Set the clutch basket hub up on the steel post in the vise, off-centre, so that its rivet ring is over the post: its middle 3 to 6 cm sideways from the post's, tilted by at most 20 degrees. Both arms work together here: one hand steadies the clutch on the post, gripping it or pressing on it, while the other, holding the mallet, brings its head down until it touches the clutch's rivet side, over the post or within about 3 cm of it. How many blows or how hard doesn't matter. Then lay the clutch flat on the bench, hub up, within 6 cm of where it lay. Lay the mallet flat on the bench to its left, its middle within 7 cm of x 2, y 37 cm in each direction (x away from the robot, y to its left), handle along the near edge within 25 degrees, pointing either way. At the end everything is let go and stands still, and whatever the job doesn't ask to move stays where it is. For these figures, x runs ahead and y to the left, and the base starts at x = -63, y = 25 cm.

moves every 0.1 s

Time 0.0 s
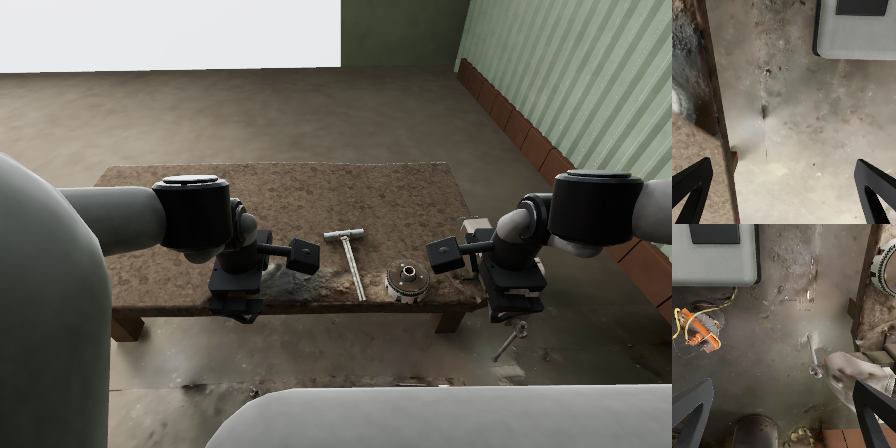C546 R557614321500600499500501600089e612526268 L464614321498600501502501400089e412525267

B504499498
B509497493
B514496489
B517495487
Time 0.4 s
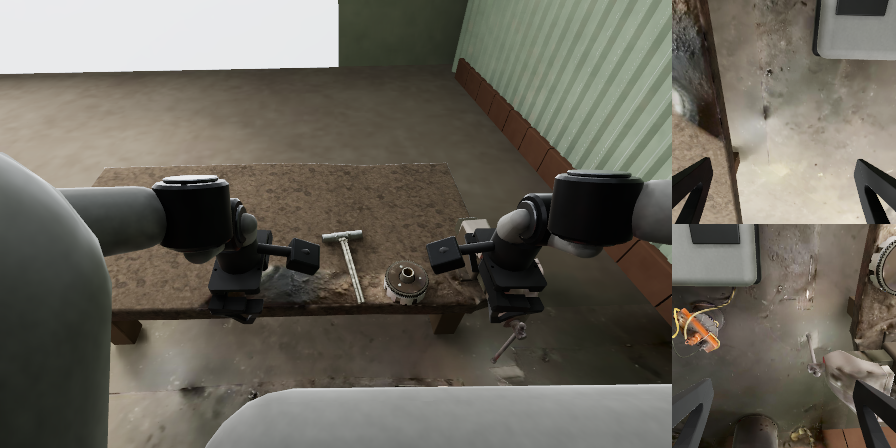C546 R557615322500600499500501600090e612528269 L464615322498600501501501400089e411527268

B518494486
B518494486
B518494487
B518494487
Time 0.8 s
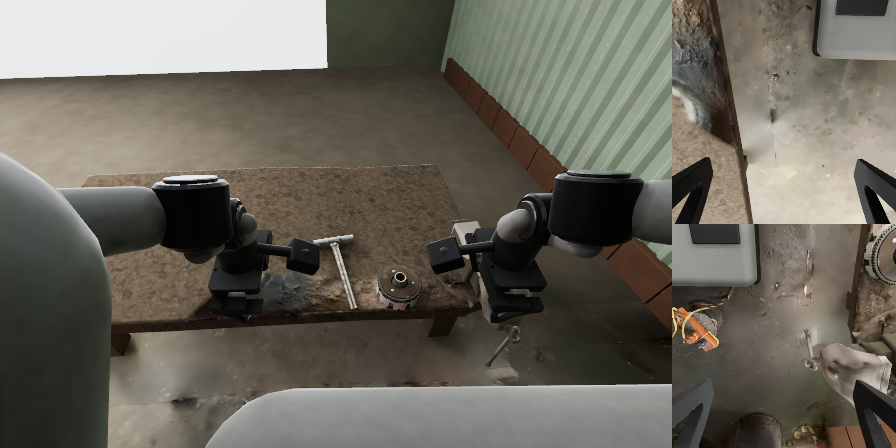C546 R556618325500600499500501600090e611531273 L463618325498600501502501400089e411530271

B518494487
B518493486
B518493486
B518493486
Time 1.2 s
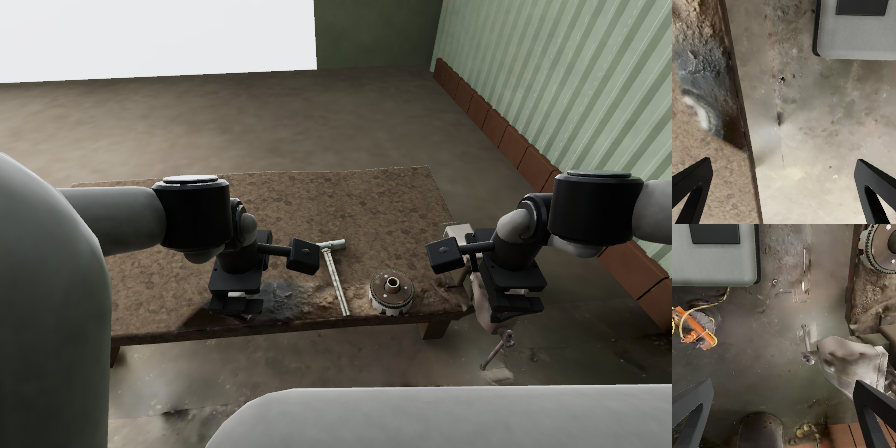C546 R558616321500600499501501600090e613529268 L466617321498600501501501400089e413528267

B518494487
B518494487
B518494487
B518494486
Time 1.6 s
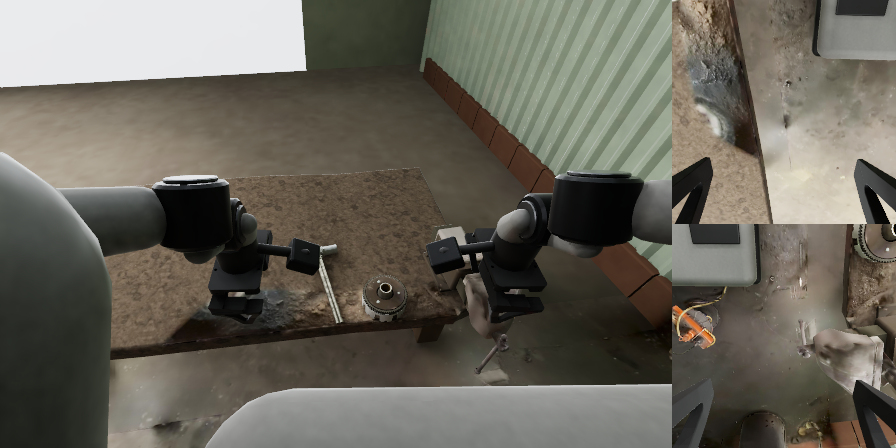C547 R560616322500600499500501600090e615529270 L468616322498600501502501400089e415528268

B518494486
B518494486
B518494486
B518494487
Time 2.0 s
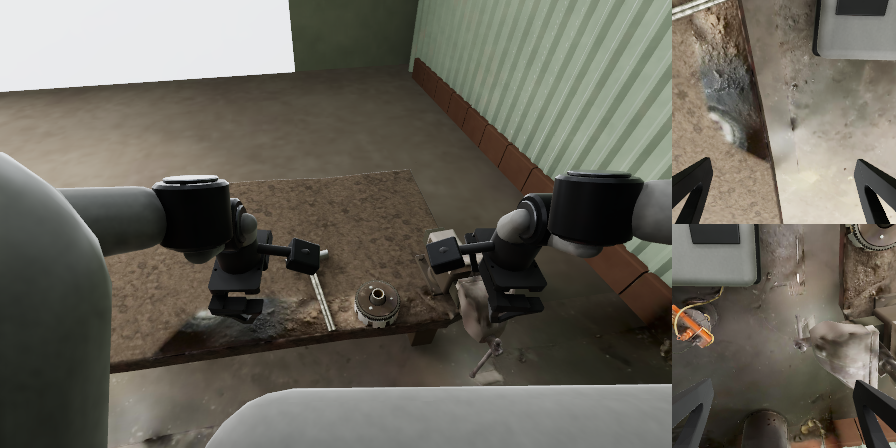C546 R560614321500600499501501600090e615527269 L468614322498600501501501400089e415526268

B518494487
B518494487
B518494486
B518493486
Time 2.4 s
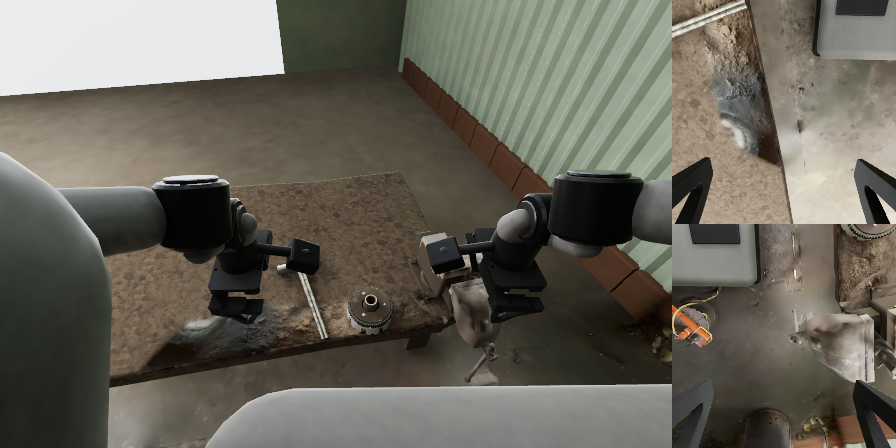C546 R556620320500600499500501600090e611533268 L463620320498600501502501400089e411532266

B518493486
B518493487
B518494487
B518494486
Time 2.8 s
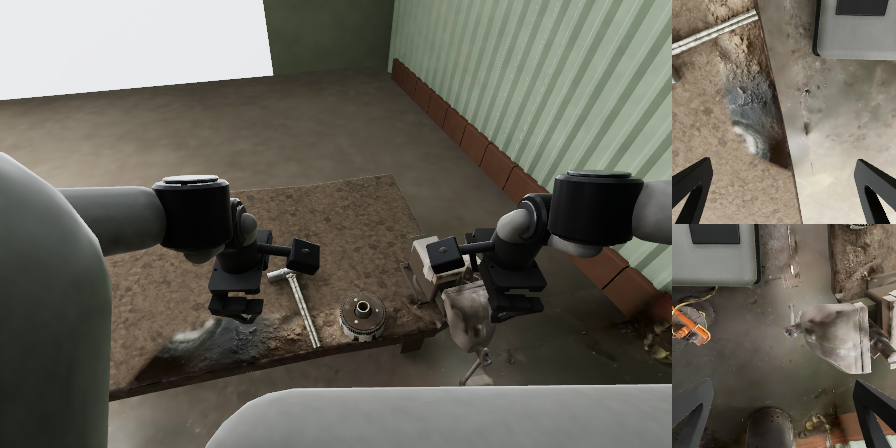C547 R559618321500600499501501600090e613530268 L466618322498600501500501400089e413529269

B518494486
B518494486
B518494486
B518494487
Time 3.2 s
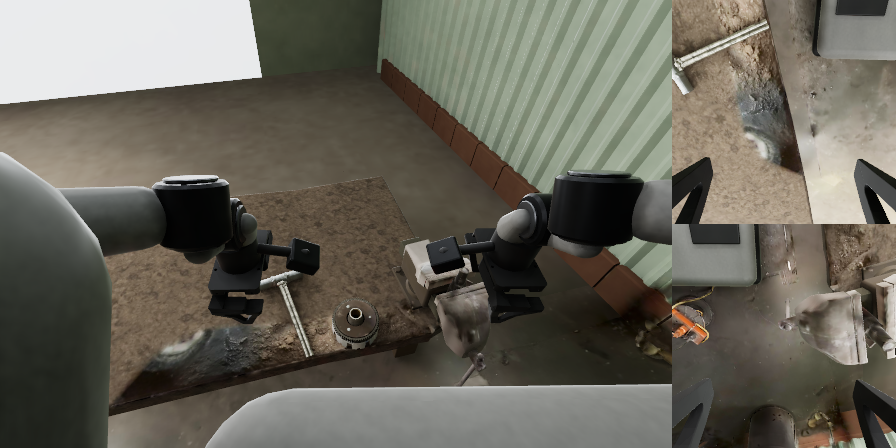C546 R558615323500600499500501600089e613527270 L465615323498600501502501400089e413526268

B518494487
B518494487
B519494486
B519494486
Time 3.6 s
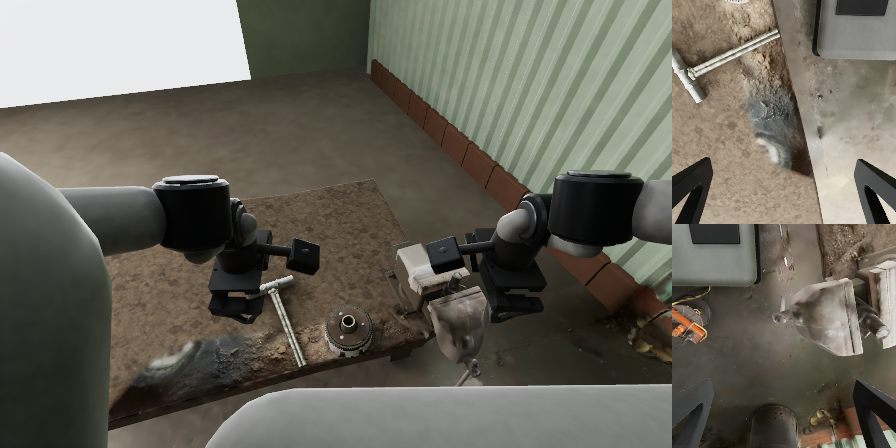C546 R559615323500600499499501600089e614527271 L466615323498600501502501400089e414526268

B519494486
B518494486
B518494487
B518494487
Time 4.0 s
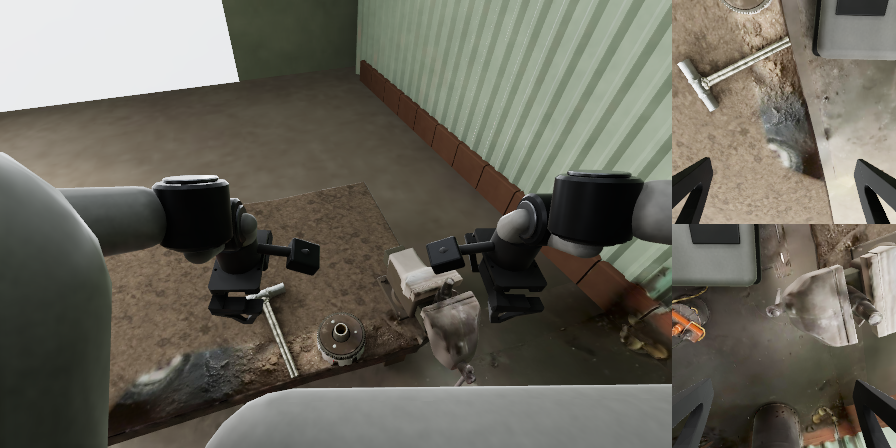C546 R558616321500600499500501600089e613528269 L465616321498600501502501400089e413527267

B518494487
B518494486
B518494486
B518494486
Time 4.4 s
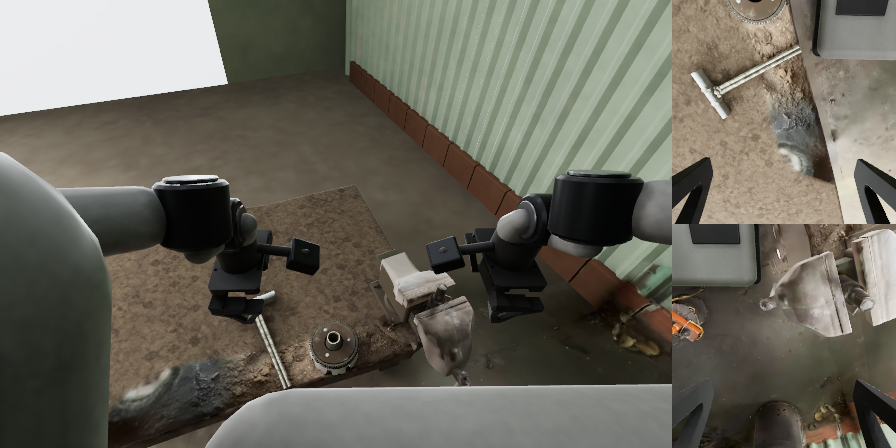C546 R558616320500600499500501600089e613528268 L466616321498600501501501400089e413527267

B518494486
B518494487
B518494487
B518494487
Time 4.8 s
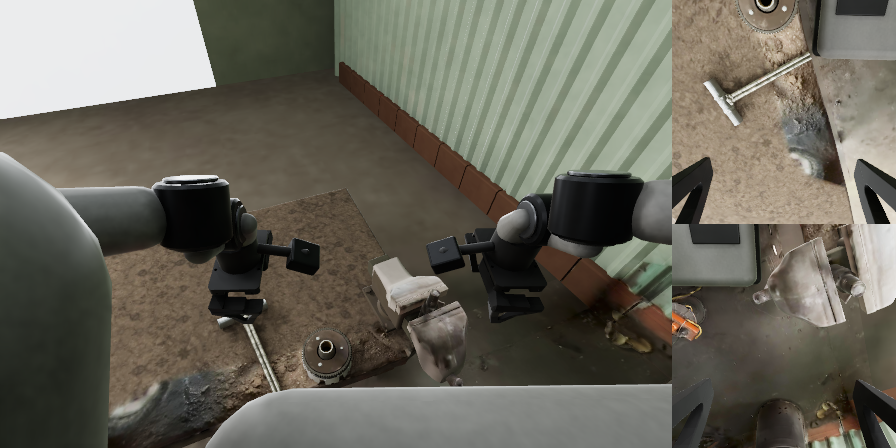C546 R559616321500600499500501600089e615528268 L467616321498600501502501400089e414527266

B514495490
B509497494
B505498498
hold
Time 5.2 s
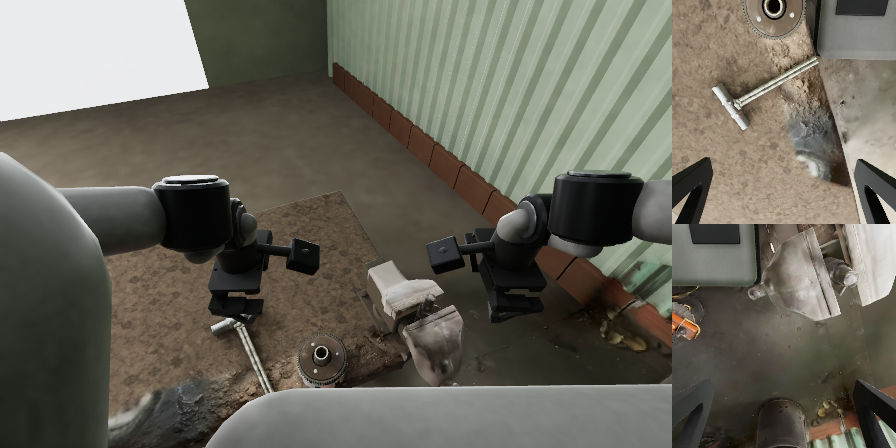C546 R562618323500600499500501600089e617530271 L469618323498600501502501400089e416529269

hold
hold
R496503500501501501500 L498505502501497499500
R491505499502503503500 L497511503501494498500
R484511497502506506500 L494521504501488497495
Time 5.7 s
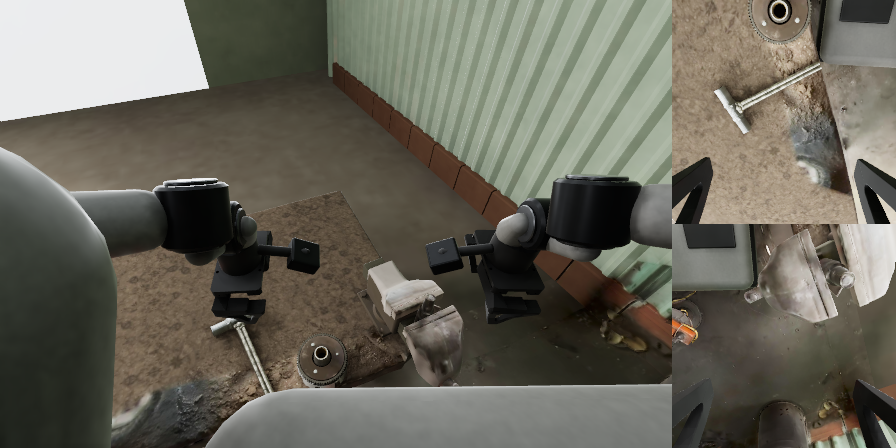C546 R558617322498600501503499600089e615530270 L467618322501600503508503400088e414530266

R477514497503507508500 L490529506502482497495
R474518496503507508495e497517510 L490534506502481496493e500521506
R473518495503507509495e496516510 L492535504501482495495e500522505
R475515499504507508495 L491533506502482496493
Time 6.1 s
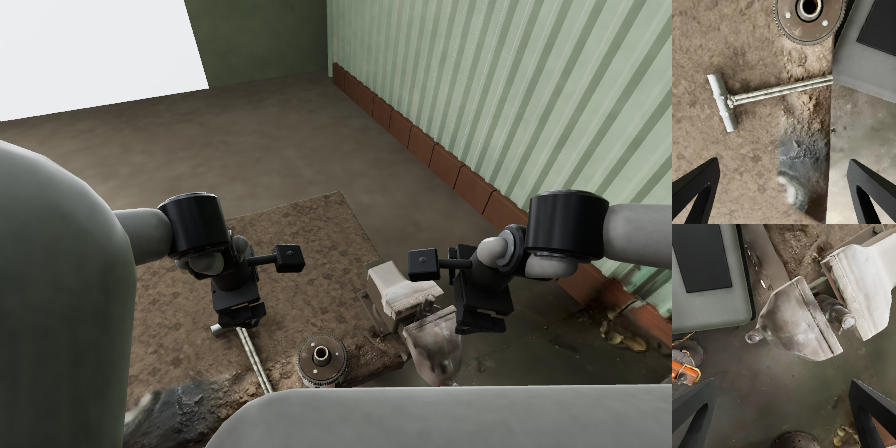C546 R550623320487599506512495599084e615536273 L462629324504600506531505405080e414537268

R475515500504508508500 L493532508503482496500
R474518494502508509500 L493536503501482495494
R473518494503507509500e496524503 L491535503501482495500
R473517495503507509494e494521504 L491534505502482496493
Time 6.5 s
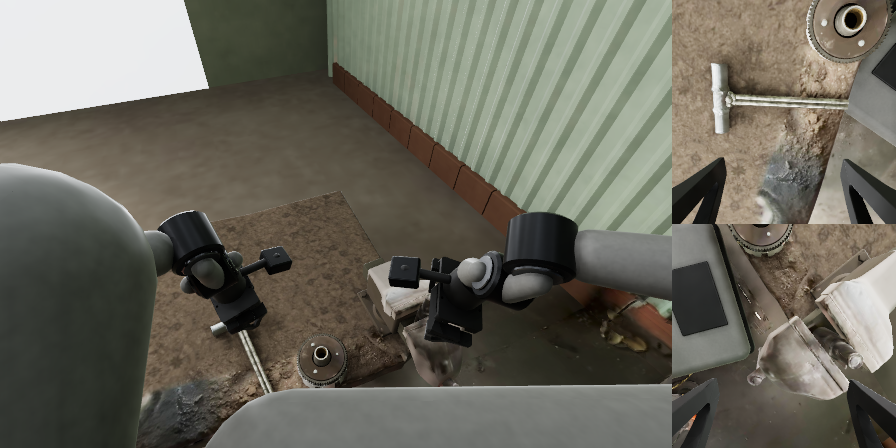C546 R539630320476596516525491596080e614549274 L458643329507599514558507419071e414550267

R474516498504507509494 L493534505502482495495
R474517498504508509495 L495534505503482495494
R474518496503508509500 L493534506503481495500
R473517496503508509500e492527498 L493534505502481495493
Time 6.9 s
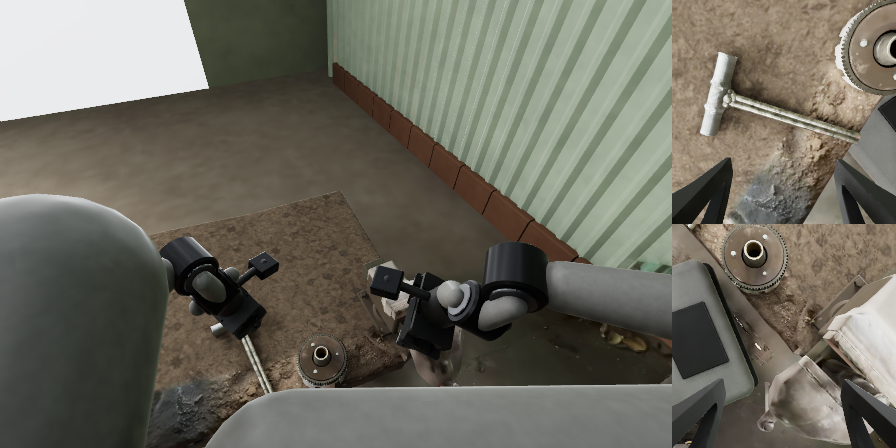C546 R529637319467591525537488592074e611560273 L454656332509597521578506437063e415561265

R474516497503508509500e491527497 L492533506502482495495
R474516497504507509494 L494533506502482495493
R473517496503507509494 L493533506503481495500
R475517498504508509495 L495530505502481496495
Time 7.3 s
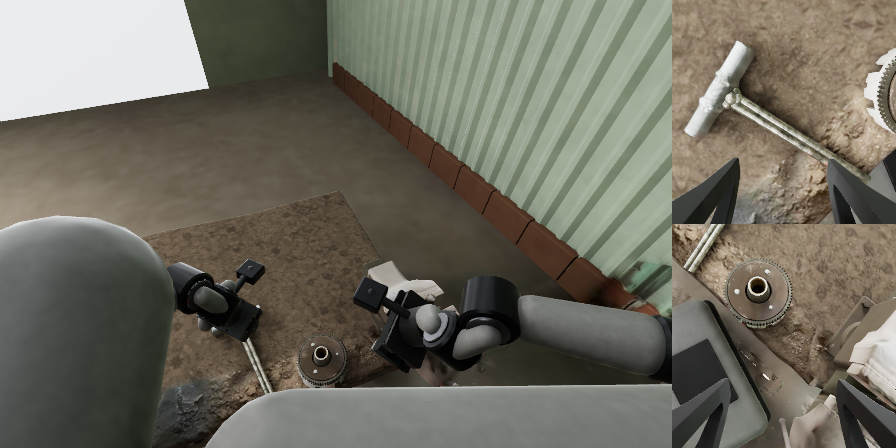C546 R521643318460586532546489588067e608569272 L451667335509596527590503457055e418570264

R474515499505508509500 L496527503500482497500
R474517497504508509500e484539479 L499519503499482499500
R474516498504508509500e481540474 L500513502498481501500
R473517495503508509495 L501511501497481501500e555578461
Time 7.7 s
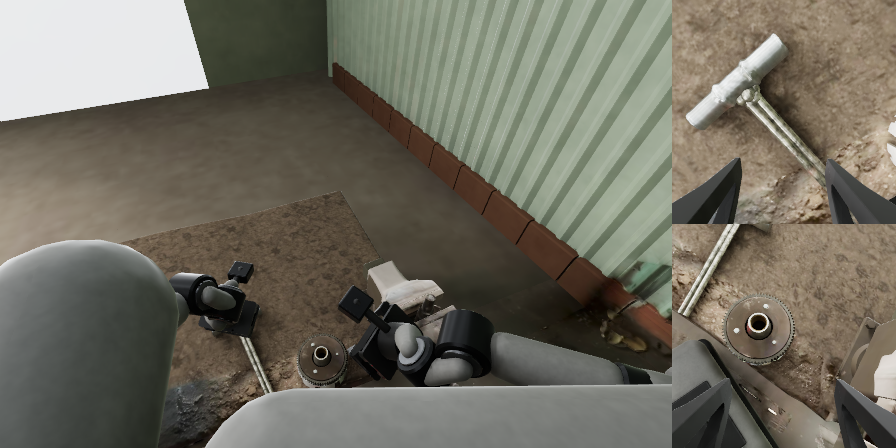C546 R510650319454577544559489580064e601585263 L445673340499596530599506486052e427586260

R473517494503508509495 L507515492496481500500
R477519501504508509500 L521523483493482496500
R479522504504508509500e474531470 L515516492495482498500
R485526508504508508500e471531466 L501507503497480501500
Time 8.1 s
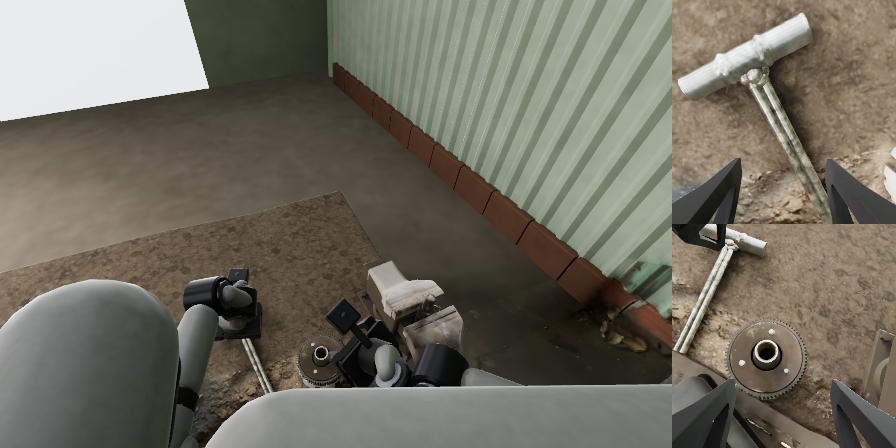C546 R502658321451568555569491572060e593596255 L446679338491597523599506512052e452606253

R483527502502507509500 L505508501497483500500
R488521500500504506500 L509508498497489498500
R492514505501504505500 L505507497497491499500
R493510509503504505500e479514479 L499505498498491501500
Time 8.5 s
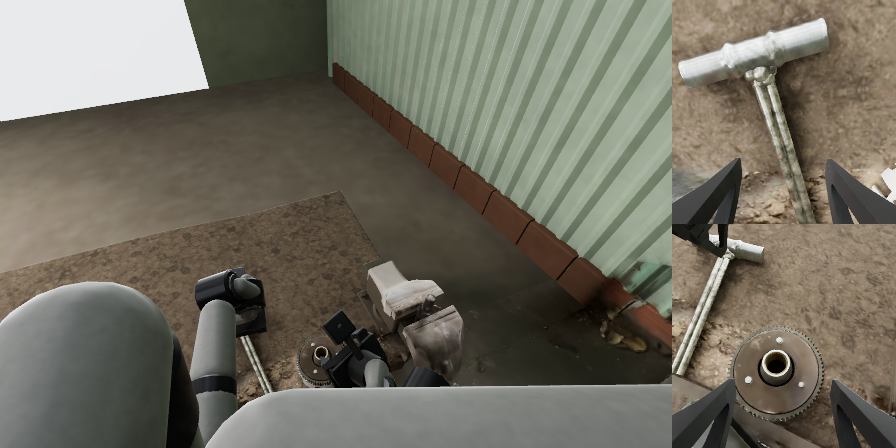C546 R499666322450563560574495567060e585602248 L447681338488598518596506529052e466610257

R493512506502503504500e476515475 L500505498498491501500
R491513496500502504500 L503504500498493500500
R491509498500502504500 L502504499498495500500
R496504502 L500502499499497500500
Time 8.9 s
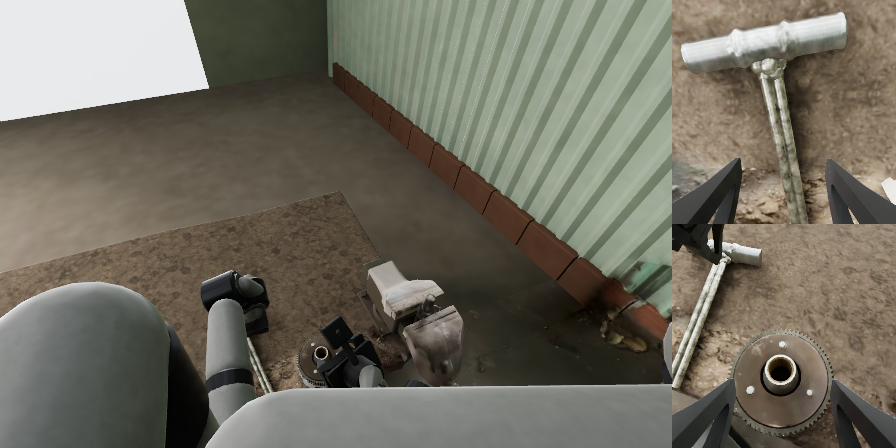C546 R496670322449560561576498565060e579606242 L447683337486598515593507536052e472610260

R498502505e486506485 L500500501500497501500e516499506
R497503504501501501500e484507482 L499501500499497501500e518498507
R495505499500502503500 L505501501499497498500
R493504497 L504501501500497499500
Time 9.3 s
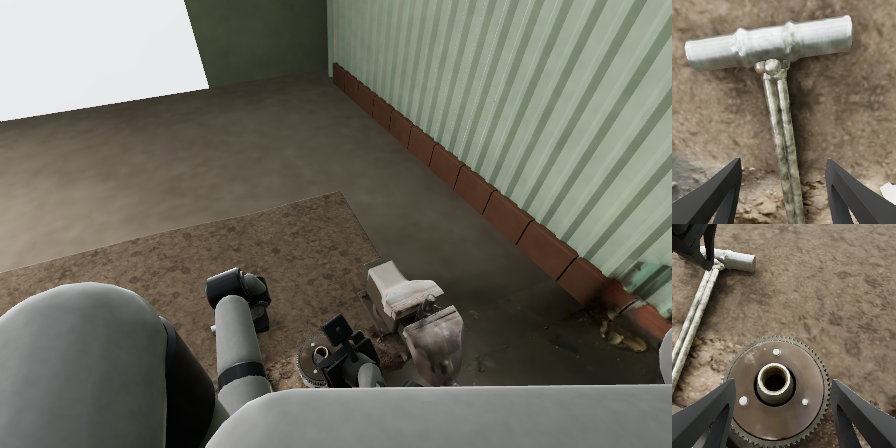C546 R496672324449558563578499563060e574608238 L447683337485598514591508540052e478609262

R497505500 L500501500500497500500
R498503503501501501500e487503490 L500502499499497500500
R498501502e489503489 L499502499e512497506
R497501498 Le510498505
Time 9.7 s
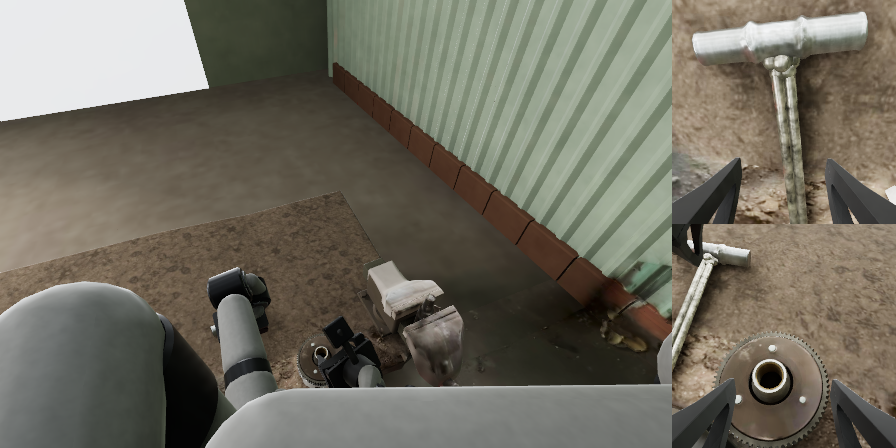C546 R497674324451559564578498562060e572609236 L446684336484598512590510542052e480609263

R496498499 L504499503
R497498500 L502499502
R497498500
R497498500
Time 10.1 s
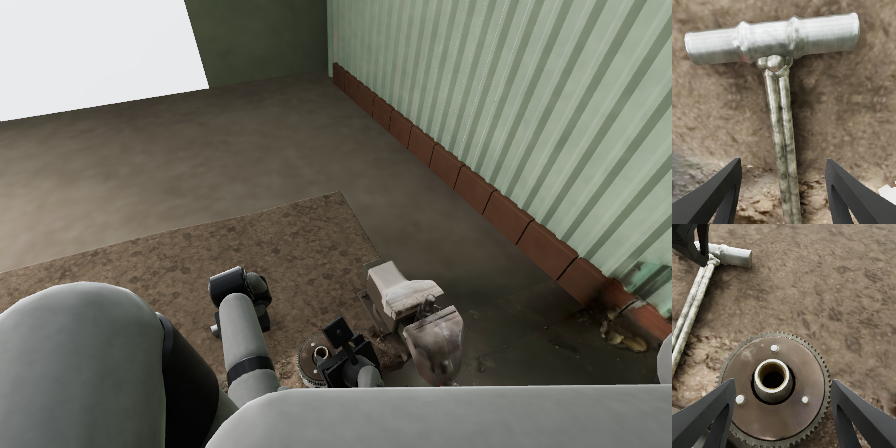C546 R496674324450558564578498562060e571609236 L447684337485598512590509543052e481609264

R497498500
R498499500
hold
hold
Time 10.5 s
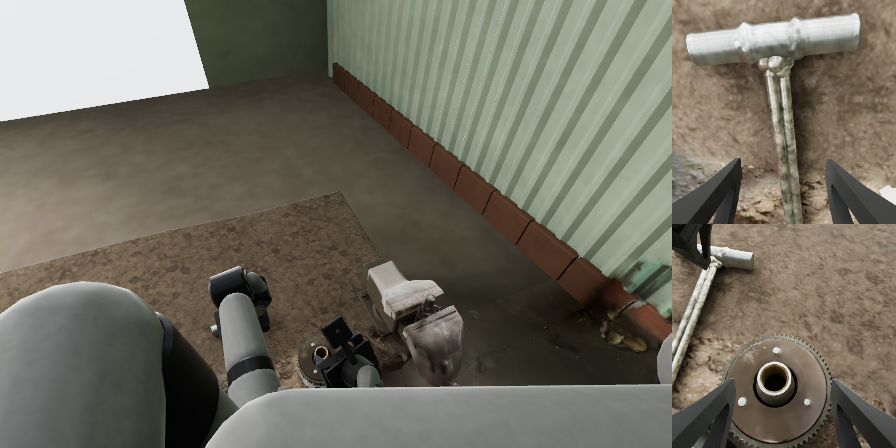C546 R496674324450558564578499562060e571609236 L447684337485598512590509543052e481609264

hold
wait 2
R497504501 L499505500500499500500
R495509502 L498510500500498500500
R491517503 L498517499500496500500
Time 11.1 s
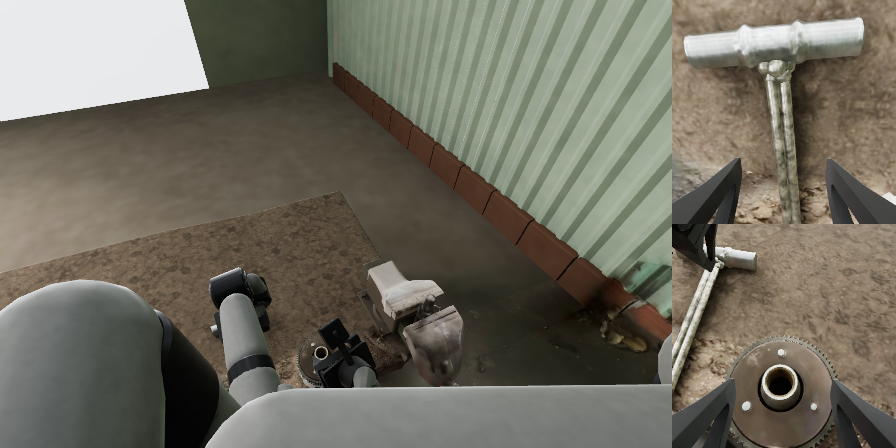C546 R493676324449558564578499562060e569609236 L447686337485598513589508545052e482608265

R491519505 L498520499500495500500e512493514
R493511507501500500500e483503501 L499514500499497500500e513493514
R498509508e486503500 L504510504500498499500
R500511506 L503509506501497499500
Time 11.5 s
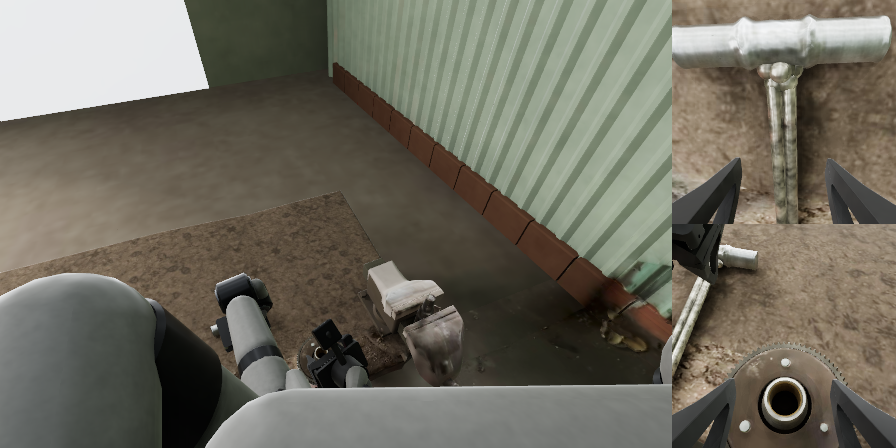C546 R490680327449556565578499563060e563611238 L446692338484598512587508549052e485606270

R498514501 L499510501500497500500
R501510503 L498508499
R501506504 L499506500500499500500e507494510
R502506505 L497505500e508493511
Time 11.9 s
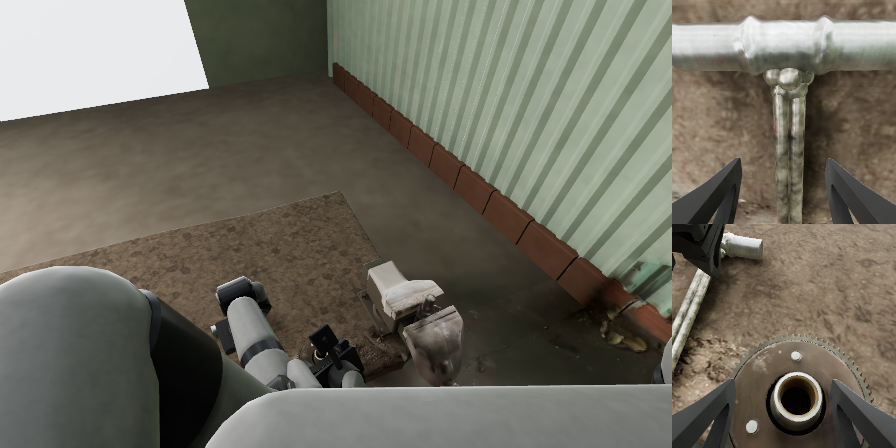C546 R489684326448557564578499563060e561611239 L444695337483598511585509551052e485604273

R503505504e500500505 L503503501e504496506
R503504503 L505503503
R503504503 L501504502500499500500
R503505502 L500504501
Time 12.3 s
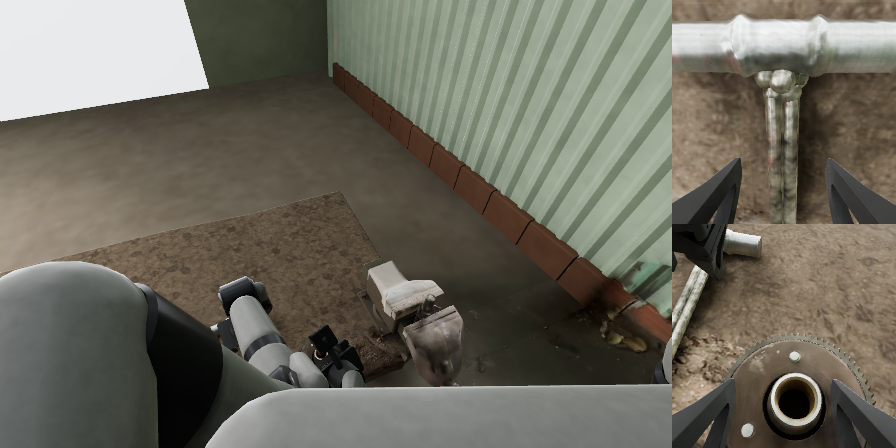C546 R489686327448557564577499564060e560611240 L445696338484598511585508552052e486603275

R502505502 L498503499
R503505504 L499504500
R504504504500501500460 L498504499500500501460
R504502503500500500460 L498502499500500501460e503497503
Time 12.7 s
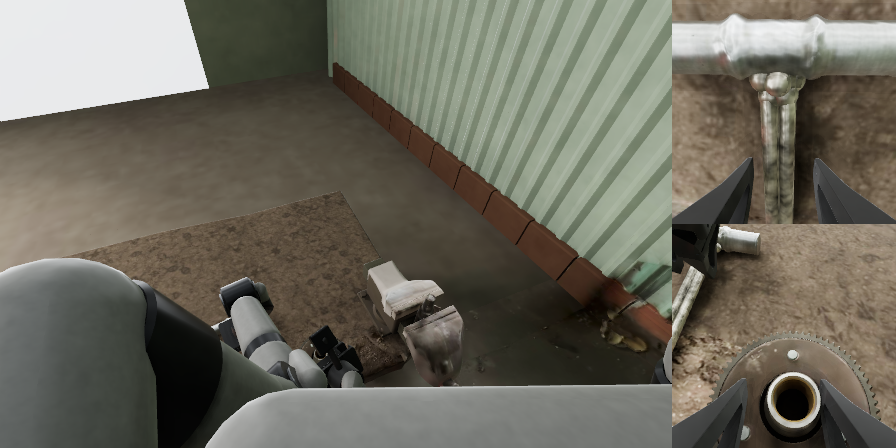C546 R489687327448557564578499563039e559611241 L445697339484598511585508552028e486602276

R503501501500500499460 L499501498499500501463e504497503
R503502500499500499468 L501501498499500500481
R502502500499500499468 L501501498500500500481
R502502499499500500468 L500501499500500500481
R502501500
R502501500
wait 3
R500498499 L500495500500501500490
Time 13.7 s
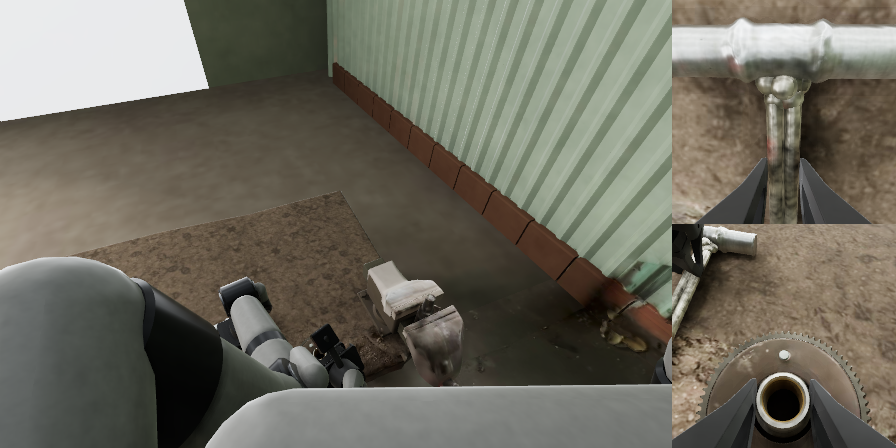C546 R489687328448557564578500563033e560611241 L444697338483598511585508552020e487602276

R500495500 L500491500500503500490
R501489500 L498483502500508500490
R500482501 L496477505500511501490
R502471503 L490473511502515502490
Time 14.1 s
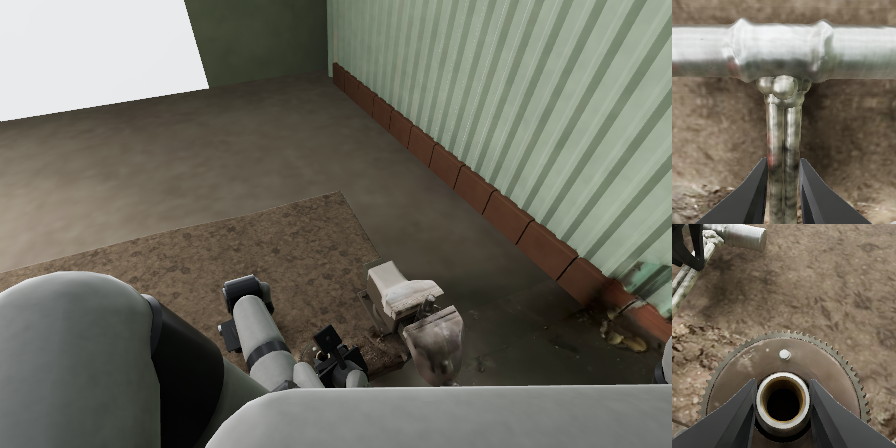C546 R491686325449561561577501564033e562611239 L448693337489599510591506540020e486605271

R504462507504501501490 L483473512502518503490
R507453513505501502490e513497488 L483476509501518503490
R510453513505501502490e514497489 L484478508500518503490
R506467509504500502490 L486483508501512503490
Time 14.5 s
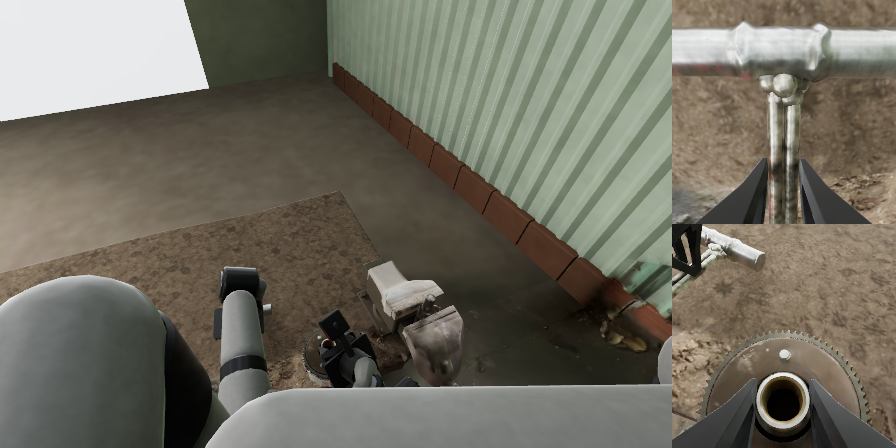C546 R495673327449560562577500564033e568610235 L446687338491599512598507517020e474609264

R507469507503500501490 L486481510502512502490
R509462507 L488476512502515502490
R505462511505500502490 L490479513502512502490
R504461511505500502490 L488477513502511502490
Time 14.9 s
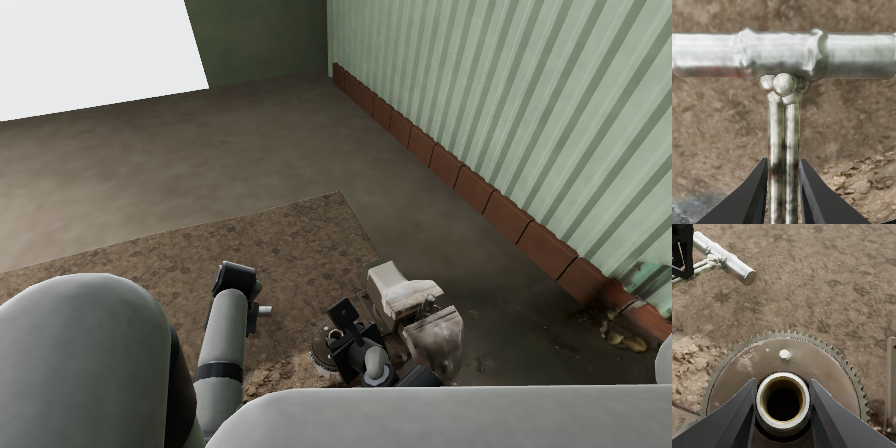C546 R499664328449561561577500564033e573608234 L444683338493599512600507499020e463608260

R508460507503500502490 L490474513502515502490
R505463509504500502490 L491476514503512503490
R506462511505500502490 L492471513505512505490
R511458510504500501490 L495464511505515507490
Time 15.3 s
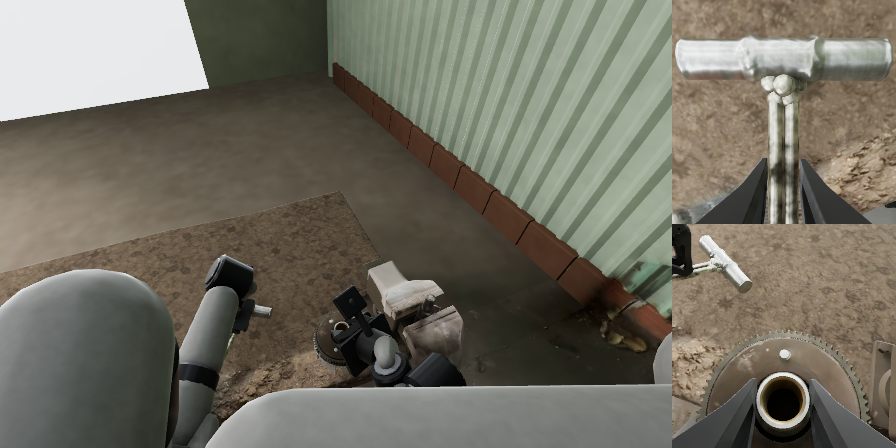C546 R502654327449561560576501565033e578607233 L443676339493599514598510480020e452605258

R513449512505500502490 L499458511506518508490
R514447514505501502490 L497457510506518509490
R520453514505500502490 L495455509507518510490
R523457513504500502490 L495455509507517511490
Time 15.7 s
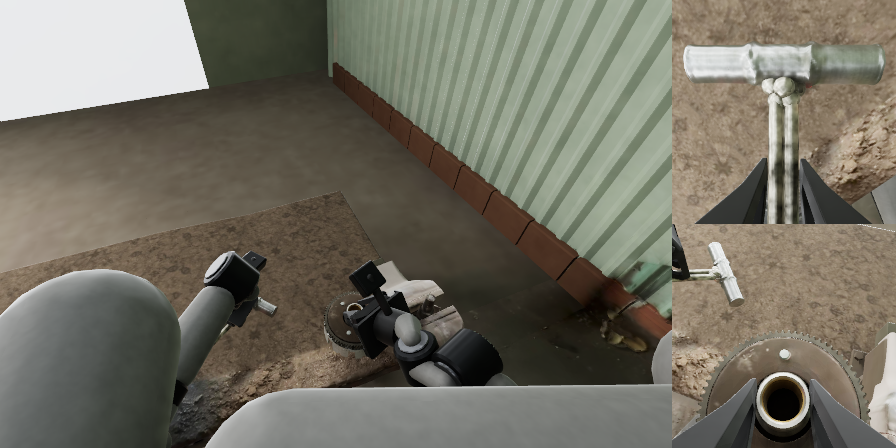C546 R509639329447560560576501565033e586603235 L445663339488597521588520456020e438599254

R529463514504500500490e547475526 L496454511507517511490
R528464513504499501490e567455544 L498454512507517510490
R535463517506499499490 L503452514510517510490
R536463519507500499490 L509453515512516511490
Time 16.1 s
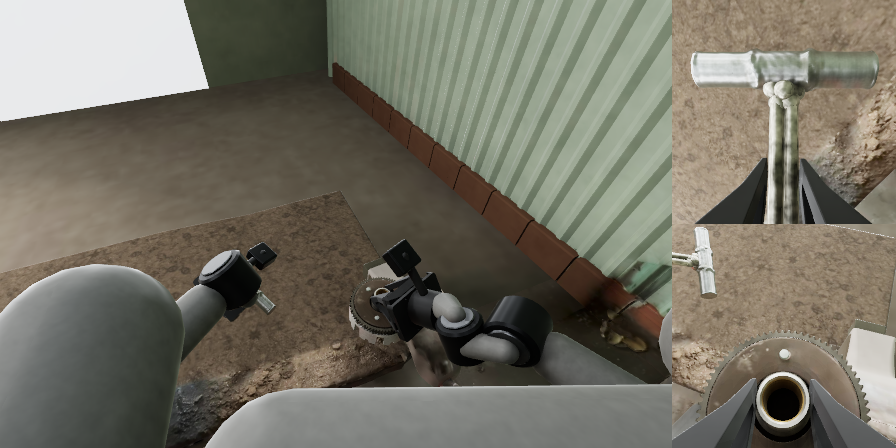C546 R522630332446561559575502566033e606587247 L447650339483594531572533439020e428590254

R531469515506500500490 L516456516513514510490
R528477510505500500490 L519458518514512509490
R519484507504500500490 L512463518513508508490
R521486509505500500490 L512462519513508507490
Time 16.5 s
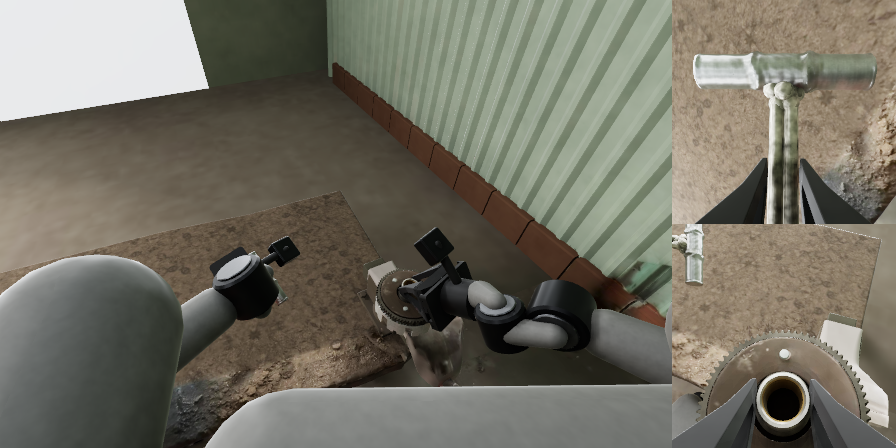C546 R533627334447561559575501566033e618569253 L456641342481588544558546432020e424585256

R522485510505500502490 L515459518514509508490
R518488507505500501490 L515462517513508507490
R520493504503500500490e509464508 L515460519514508507490
R522492505503500502490e508460509 L517457520516510508490
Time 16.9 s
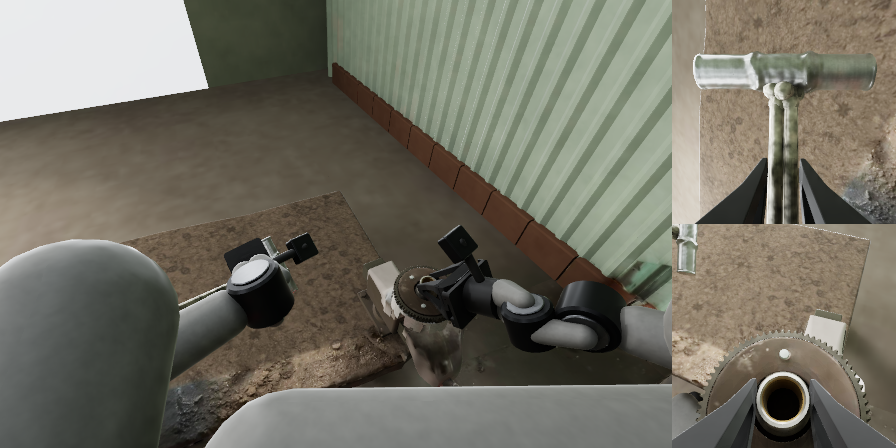C546 R541627334446560559575503566033e621558254 L463632344480581555545557431020e423581259

R521487510505499500490 L515460518514508506490
R523487512506500499490 L515460519514508506490
R521489508504499502490 L519457520516510507490
R518490508504500501490 L517462518514509506490
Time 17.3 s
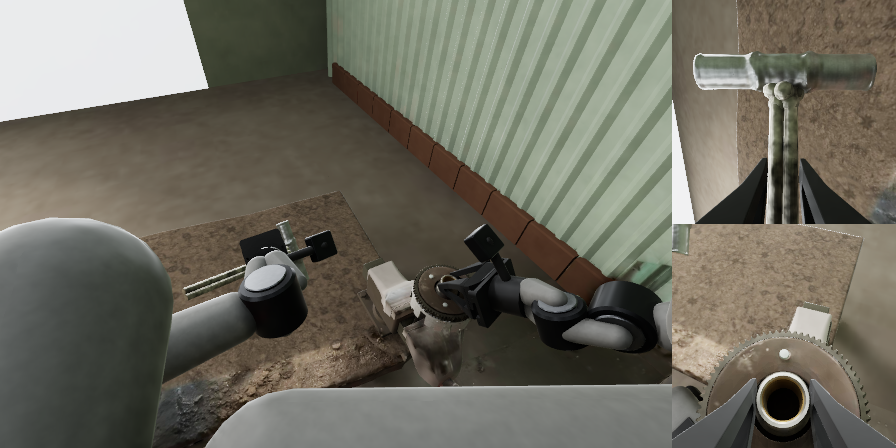C546 R551627335446560559574502567033e623547256 L470624346482574565531567433020e422576263

R517494508504500499490 L519464522515509504490
R511494508505500501490 L525466524516511504490
R506493508504500502490 L524470521514510502490
R502495506503500501490 L526470521514510501490
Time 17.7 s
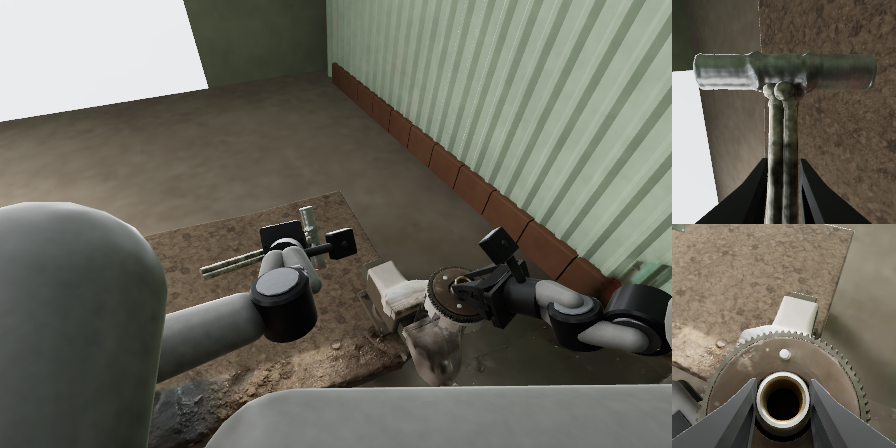C546 R556629335447560559575501566033e623544256 L479619350490566575519575437020e423574267

R497494506504499501490 L528469524516511502490
R497494507504499501490 L527471521514510501490
R498492508504500501490 L529470521515511500490
R495489508505500501490e497496504 L529469523516512501490
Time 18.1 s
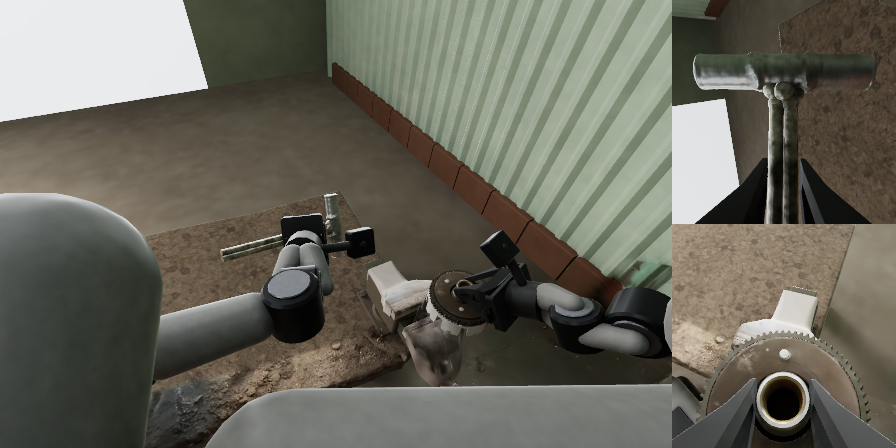C546 R557631334447561559575502566033e623544256 L489615355501557582508582443020e425573270

R495488508505499501490e497495504 L527470520514510500490
R496483514506499501490 L524470518513508499490
R497482516507500501490 L521471518513508500490
R497490508504500501490 L518482513509507500495
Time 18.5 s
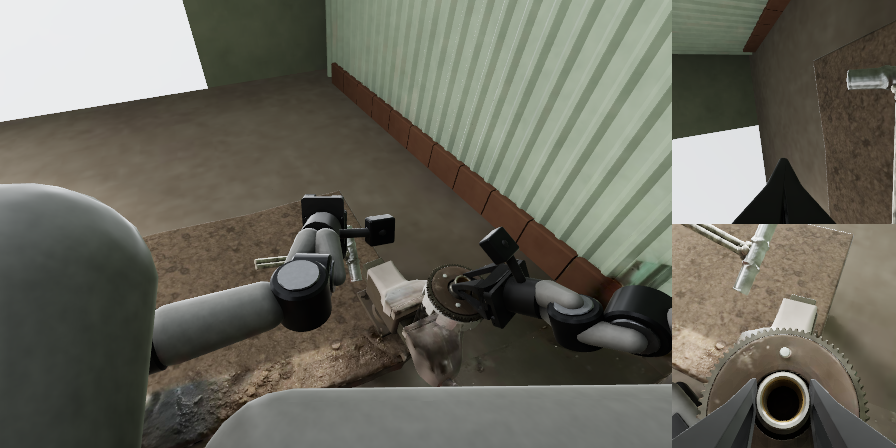C546 R556628336446559560575501567033e623543257 L498607361511545589502589455000e426573273

R499495504 L512494506505505501500
R501496504 L511495504504504500500
R500500500500500500490 L500500500500500500500
R500500500 L500500500500500500500
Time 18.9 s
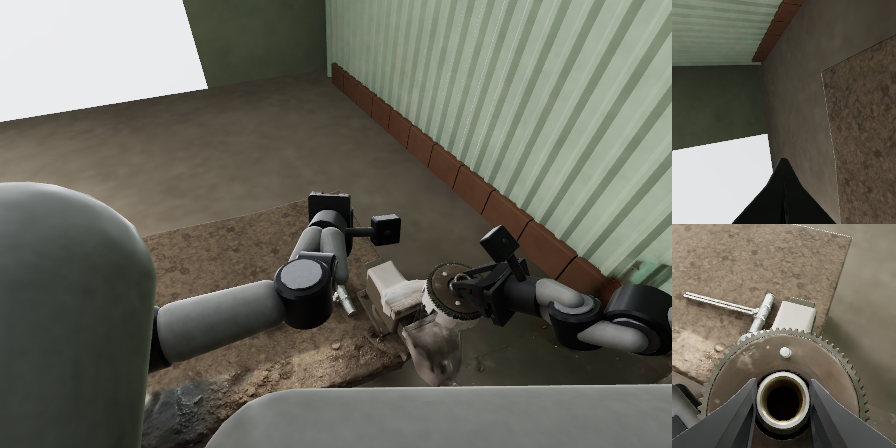C546 R556628336446558560575501566033e623543257 L502606362515541590500591458000e427574274

hold
L501499500
hold
hold
hold
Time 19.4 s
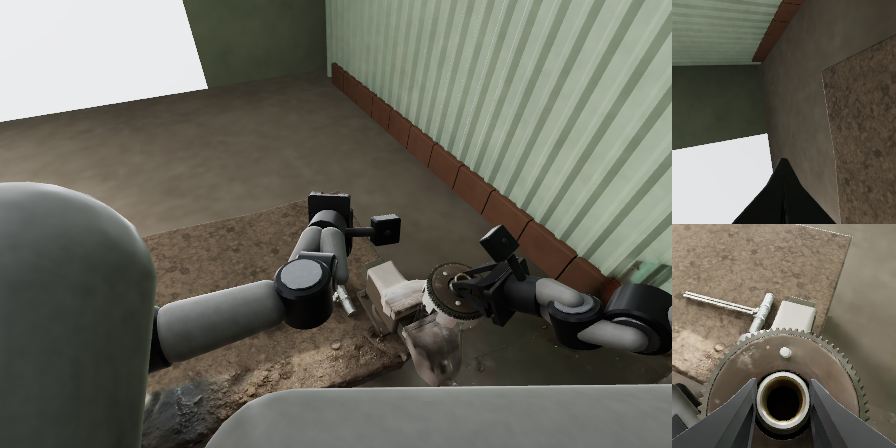C546 R556628336446559560575500566033e623543257 L501606362515541590500591458000e427574274

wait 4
R500500497 B505502497
R501500493501499500490 B509505494
R501499491501498500490 B512507492
R501499491 B515509491
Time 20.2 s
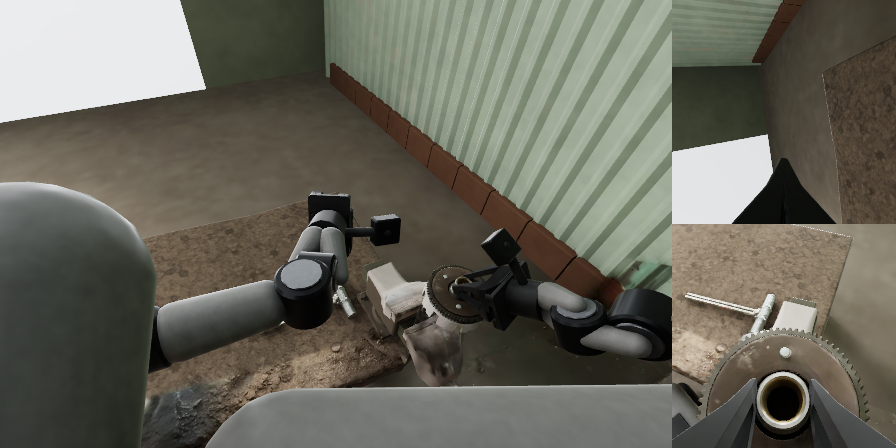C546 R556625335446558561575501566033e622539256 L502603363516541590499591458000e426571275

R501499491500498500490 B515510490
R500499490 B515510491
R500499490501498500490 B515511491
R500499490501497500490 B515511491
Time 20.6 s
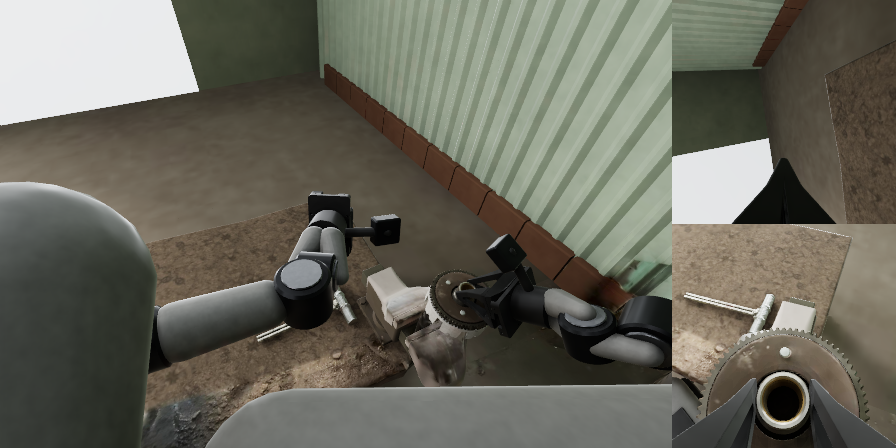C546 R556626331444558559573501568033e621538255 L501604362516541590500591458000e426572274

R501500490 B515511490
R501499490 B515511490
R500499490500498500490 B515510490
R500499490 B515510491
